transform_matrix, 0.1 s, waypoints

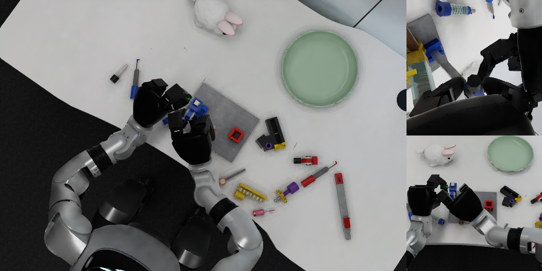R 349 78 132, 71 47 -53, 3 73 69, 25, tips -10 58 134, -11 91 132, -47 33 64. L 383 103 137, 73 -53 -43, 49 -4 87, 13, tips 4 71 123, 6 91 128, 44 39 55. Camera 242 -26 1392, 6 4 -100, 50 -87 0
right matrix: -0.704 0.030 0.709 0.349 0.503 0.727 0.468 0.078 -0.501 0.686 -0.527 0.132; gripper: 0.025; thumb: -0.010 0.058 0.134; index: -0.011 0.091 0.132; middle: -0.047 0.033 0.064
left matrix: 0.476 0.489 0.731 0.383 0.849 -0.040 -0.527 0.103 -0.228 0.871 -0.435 0.137; gripper: 0.013; thumb: 0.004 0.071 0.123; index: 0.006 0.091 0.128; middle: 0.044 0.039 0.055

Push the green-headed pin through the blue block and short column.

right matrix: -0.700 0.029 0.714 0.349 0.507 0.723 0.468 0.078 -0.503 0.690 -0.521 0.132; gripper: 0.000; index: -0.011 0.092 0.132
left matrix: 0.494 0.489 0.719 0.381 0.835 -0.037 -0.549 0.098 -0.242 0.872 -0.426 0.137; gripper: 0.000; thumb: 0.003 0.071 0.122; index: 0.006 0.092 0.129
